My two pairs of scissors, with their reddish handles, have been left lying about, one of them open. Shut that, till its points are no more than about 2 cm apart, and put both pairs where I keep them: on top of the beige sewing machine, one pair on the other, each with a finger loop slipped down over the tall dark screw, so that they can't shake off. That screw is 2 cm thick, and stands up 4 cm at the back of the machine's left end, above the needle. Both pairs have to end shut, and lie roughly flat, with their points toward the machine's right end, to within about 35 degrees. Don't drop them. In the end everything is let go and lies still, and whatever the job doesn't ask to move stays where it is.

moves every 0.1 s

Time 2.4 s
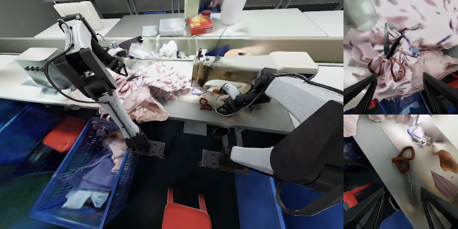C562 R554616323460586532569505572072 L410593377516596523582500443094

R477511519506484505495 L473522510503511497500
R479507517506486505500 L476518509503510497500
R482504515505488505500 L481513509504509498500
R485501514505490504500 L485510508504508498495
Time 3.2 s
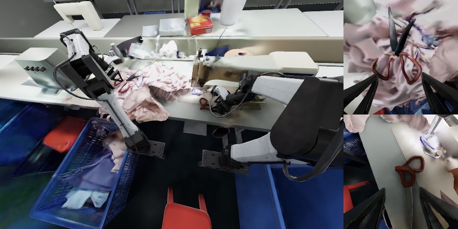C562 R547622328451583526554506584069 L399603379521595521574499433090

R493493515506495503500 L493506505502502498500
R492493515506495503500 L493504504502502498500
R492493515506495503500 L493504504503502498500
R493492514506495503500 L494503503503502498500
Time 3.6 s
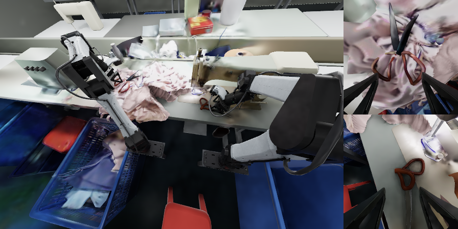C562 R546623329449582525552506585069 L397605379522595521572499431090

R495492512506496502500 L496501502502501498500
R496491511505497502500 L498501503502500498500
R496491511505498502500 L499500504502500498500
R496491510505498502500 L499500503502500498500
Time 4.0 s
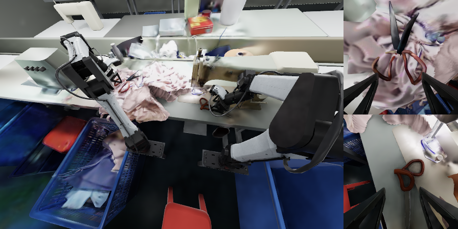C562 R545623330449582526551505586069 L396605379522595521572499431090

R496491510505498502500 L499500503502500498500
R496493508504498502500 L499500502
R497495505 L499500502
R499496505
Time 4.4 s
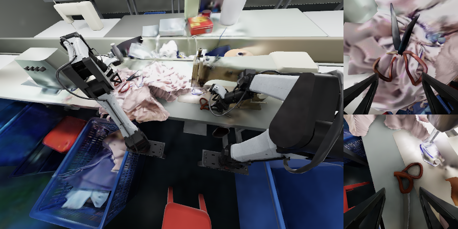C562 R544622331447580527549504587069 L396605380523595522572499431090

R500497505
R500497505
R501498505
R501498504
R501498504
R501498504
R501498504
R501498504
R501498504
R501498504
R501498504
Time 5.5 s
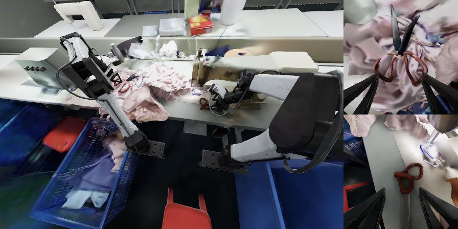C562 R544621331446580526549504587069 L396605380524594523572499431090

R501508508504500498500 L500509501500502500500
R502518512506500497500 L501518503500503500500
R501527512507500496500 L502526503499504499500
R502533514508499496500 L504527500498503498500
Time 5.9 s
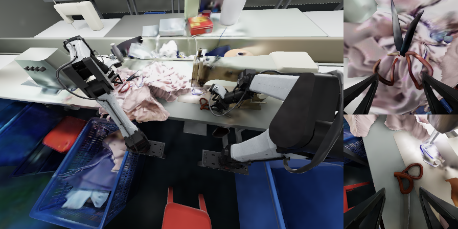C562 R544621331446580527549504587069 L395609381523594523570500429090

R502539515509499495500 L504524500498503499500
R502540515509499495500 L505518498498502498500
R502544515509499495500 L505515498
R502547515509499495500 L505515499
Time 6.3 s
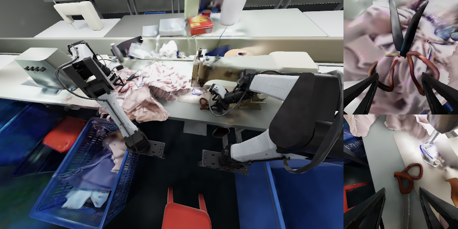C562 R544621331446580527549504587069 L395614382524594523570500428090

R502550515509499495500 L505515499
R502553516509499495500 L505514498
R502554516509499495500 L505511498
R502556516509499495500 L505510498
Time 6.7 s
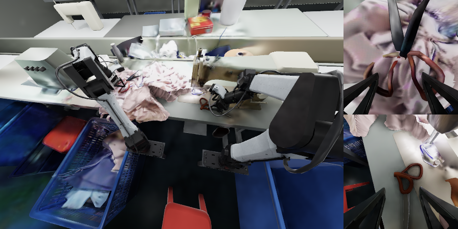C562 R544621331446580527549504587069 L395617382524594522569499428090

R502560516509499495500 L505510499
R502561516509499495500 L505510499
R502561516509499495500 L505508498
R502561516509499495500 L506507498
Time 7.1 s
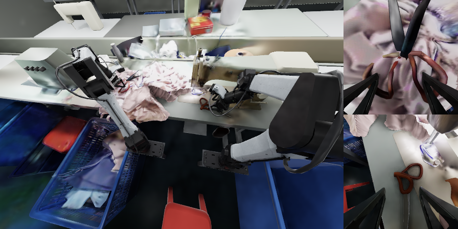C562 R544621331446580527549504587069 L395618382524594522569499428090

R502561516509499495500 L506507498
R502561516509499495500 L505507498
R502561516509499495500 L505507498
R502561516509499495500 L505507498
R501561516509499495500 L504507498
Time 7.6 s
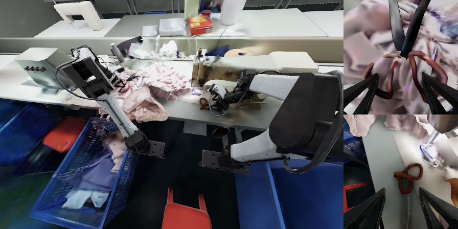C562 R544621331446580527549504587069 L395618382525594523570499428090

R502561516509499495500 L503507497
R502561516509499495500 L503507497
R502561516509499495500 L503507497
R502561516509499495500 L503507497
R502561516509499495500 L503507497
R502561516509499495500 L503507497
R501561516509499495500 L503507497
R502561516509499495500 L503507497
R500500500500500500500 L500500500500500500500
hold
R500500499
R500500498
R500500498
R500500497
R500500496
R500495495
R500496496503504501500
R499497497506508503500
R499499497510513505500
R498500493510517507500
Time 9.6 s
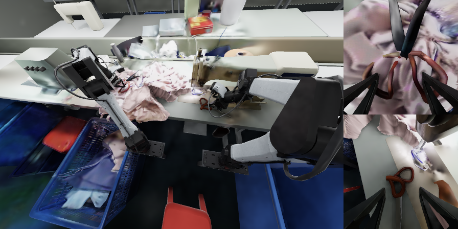C562 R545619337449575543553488584069 L395618382525594524570499428090

R497510483504517510500
R495526472495516512500
R495538471489512510500
R496540473488508508500
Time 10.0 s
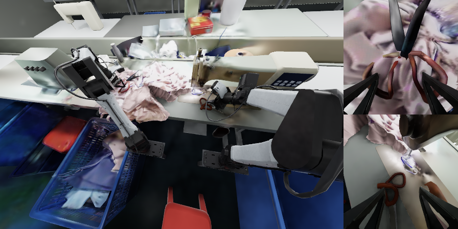C562 R545619341451566557562481576069 L395618382525594524570499428090

R497536472487506507500
R496540469486505506500
R496538469487504505500
R497537468487504505500
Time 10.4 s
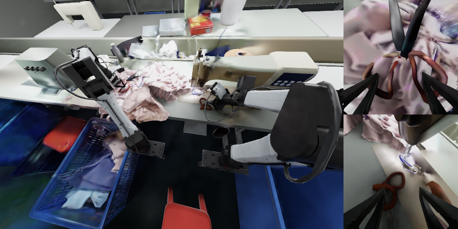C562 R546624342451566557564482575069 L395618382525594524570499428090

R496537467487504505500 L502501500
R496534467487504505500 L503502499499501500500
R496534467487503505500 L504503499498502500500
R496531466487503505500 L504503499
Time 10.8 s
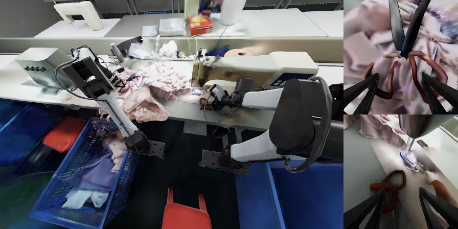C562 R546627342451566557564483575069 L395618382525594524570499428090

R496531466488503505500 L505505499
R496531466488503504500 L505507499498502501500
R495530466488503504500 L505507498498502500500
R496527466488503504500 L505507498497502500500
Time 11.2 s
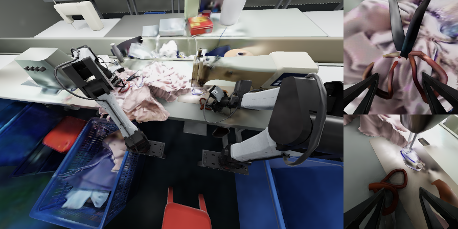C562 R545629342450566557564483575069 L395618382525594524570500428090

R496525466488503504500 L505507498497502500500
R496524466488503504500 L505507498497502500500
R496524466488503504500 L505507498497502500500
R496524466488503504500 L505507498497502500500
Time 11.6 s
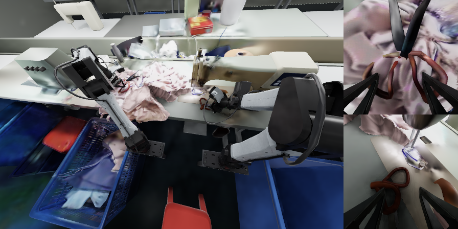C562 R545630341450566556564485575069 L395618382525594524570500428090

R496520471490503504500 L505507498497502500500
R498518475491503502500 L505507498497502500500
R500516479492503500500 L505507498497502500500
R503514486494502498500 L505507498497502500500
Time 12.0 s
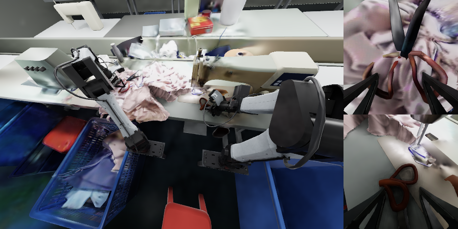C562 R543634334447567552566494575069 L395618382525594524570500428090

R504512491496502497500 L505507498497502500500
R504499504 L505507498497502500500
R503498505 L505507498497502500500
R503498504 L505507498497502500500
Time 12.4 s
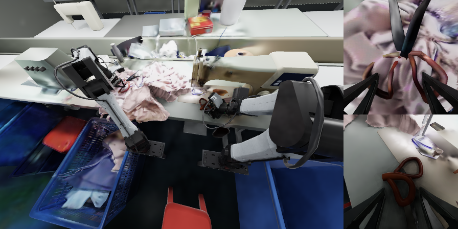C562 R543635333448569550566495575069 L395618382525594524570500428090

R503499504 L505507498497502500500
R502499503 L505507498497502500500
R501499502 L505507498497502500500
L505507498497502500500
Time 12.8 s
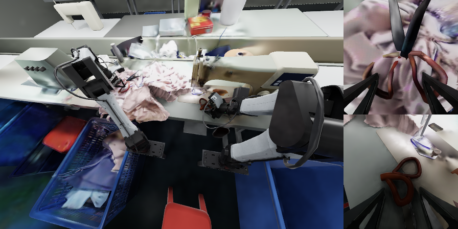C562 R544635333449569551567494574069 L395618382525594524570500428090

L505507498497502500500
L505507498497502500500
L505507498497502500500
L505507498497502500500
L505507498497502500500
L505507498497502500500
R500499501500500500488 L505507498498502500482
R500499501500500500488 L505506498498502500482
R500499501500500500494 L503506501499502501491
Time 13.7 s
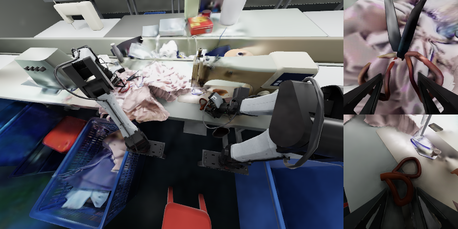C562 R544635333449569551566493575057 L396618381527594522569497428073

L500505501
L500505502
L500505501
R500499501500500500488 L500505501499501502481
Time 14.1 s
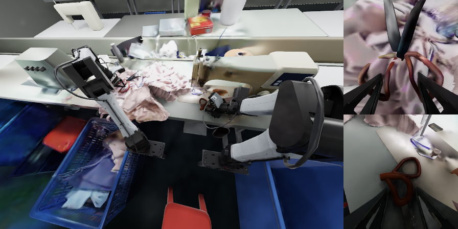C562 R544635333450569551566493575057 L396618381527594522569498427072

R500499501500500501488 L500505501499501502481
R499499501500500501495 L499505501499500502491
L498504500
R498499500 L498504500
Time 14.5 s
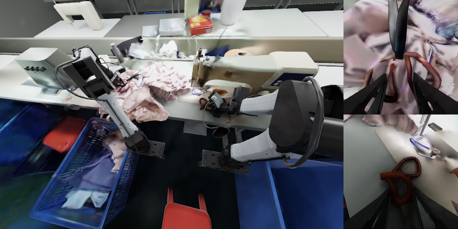C562 R544635334450570551566493574047 L397619381527594522568498427054

L498504500
R498499500500500501491 L498504500499500502481
R498499500500499501491 L498504500499500502481
R498499500500499501460 L497503501499500502483
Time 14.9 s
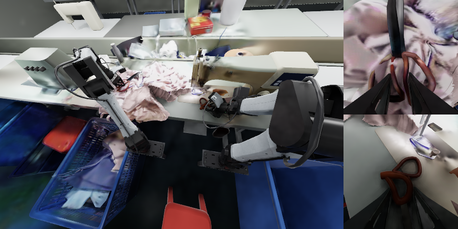C562 R544635334450570551566493574046 L398619381527594522568497427036

R499499500500500501460 L496503500499500502491
R498499499500500501460 L496503500499500502492
L496503500499500502492
L496503500
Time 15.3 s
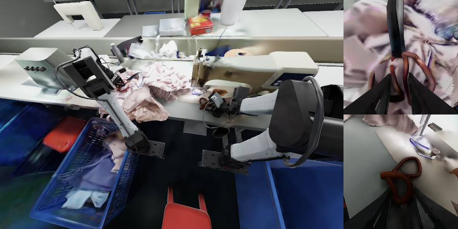C562 R544635334450570551566493574045 L398619381527594522568497427036

L496503500499499502465
L496503500
L496503500
L496503500
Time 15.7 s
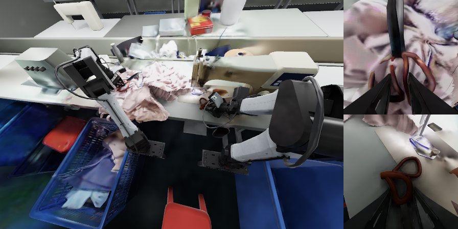C562 R544635334450570551567493574045 L398619381527594522568497427036

L496503500
R499495497 L496503500
R499492495500499501490 L496503500
R501489488499496501490 L496502500499500501518
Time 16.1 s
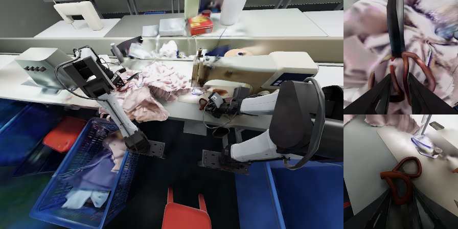C562 R544635332449570549567497575045 L398619381527594522568498427036

R504488485499494501490 L496501500499500501519
R509488485501490500490 L496500500499499501516
R511490486502488500490 L501499496
R510493491505488499490 L501487496
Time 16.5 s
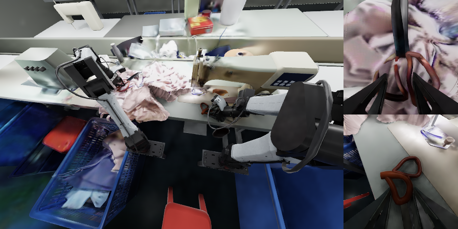C562 R545634323443572539562507578045 L396619382525594522568500427053

R507497497507489498490 L501475496
R504500502506491499490 L499464489
R502502503505494499490 L498453485504500500500
R502500505505496499490 L499457487506500499500
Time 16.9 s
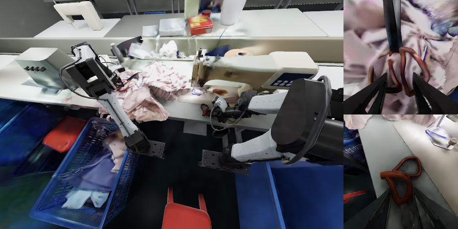C562 R546635322441571537557504582045 L397617378525596514567493426053

R502500503503498500490 L498456492508500500500
R502499503503498500490 L497453495509499501500
R502499503502499500514 L499451498510496501500
R502498503502499499511 L500452500511494502500
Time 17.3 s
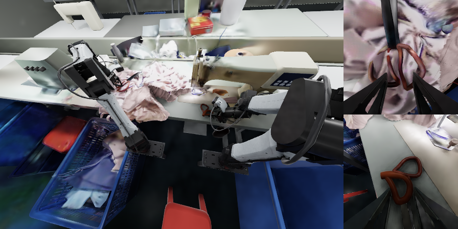C562 R546635322440571537556504583046 L396614377525596514567493426053

R502498503502499500520 L503455502514488502500
R503498503502499499510 L507460503515482502500
R503492503502499499505 L514466499514478499500
R503486503 L519471497514476497500
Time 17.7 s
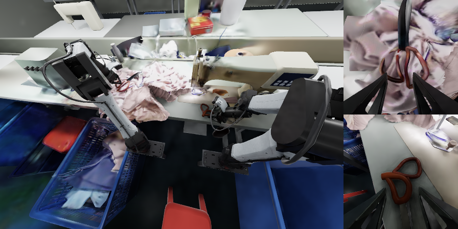C562 R546634322440571537556504583065 L394610379514594530577509437053

R502479504 L522475495513476494489
R502473506503500498500 L526477493513478493489
R499471512504500498500 L527478491513479492488
R495473515504501498500 L527479488514480492493
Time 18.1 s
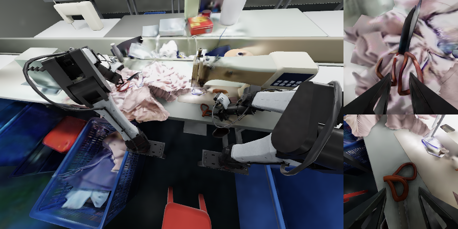C562 R546627324440570538556502583065 L399610378507590544588515455038

R492481516502506499500 L525482488513482491494
R490486515500511499500 L524486488512484491500
R492492514499518499500 L519491491509488492500
R493499509496523500500 L516494492507492493500
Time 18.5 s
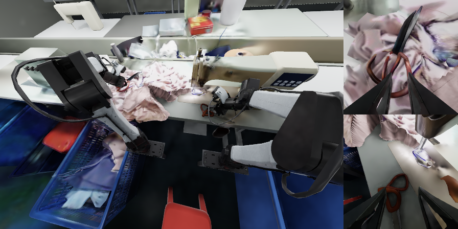C562 R544622331443568546560496580065 L403612376503585552594516469034

R493506504493527502506 L511489496506496494500
R495508504491529502506 L510483497505498496500
R497508504492531502506 L509480498505499497500
R500507505493530501500 L508479498505499497500
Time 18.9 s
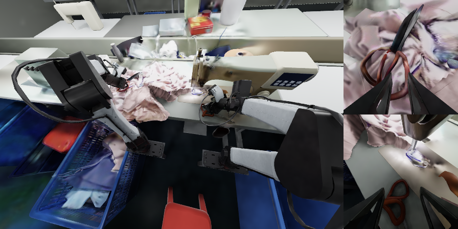C562 R540622334454568556576498565072 L404615375503585552595514473034

R503508502494525501500 L508479499505500497500
R505508503495523500500 L508479499505500497500
R504507503496521499500 L507482499505500497500
R503505504497520499500 L506488499503501497500
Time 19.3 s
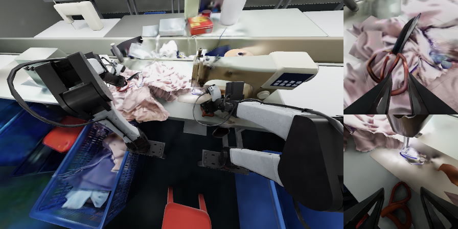C562 R538624336465571562588502547074 L405610375503583556596514474034

R505507503498518498500 L505496499
R506508502499517498500 L503500500
R506509499498513498500
R506508497498509498500
